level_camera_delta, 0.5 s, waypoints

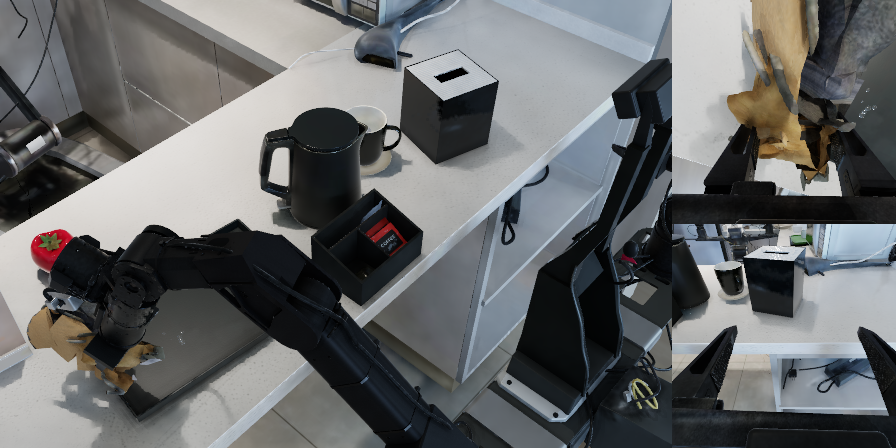R 507 796 1002, -73 5 68, 68 5 73, 101. L -312 867 612, -38 91 17, 40 0 91, 51. Camera 972, 0 71 70, 100 0 0

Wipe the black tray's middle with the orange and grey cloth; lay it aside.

R500500500501502501500 L472513429500499501460
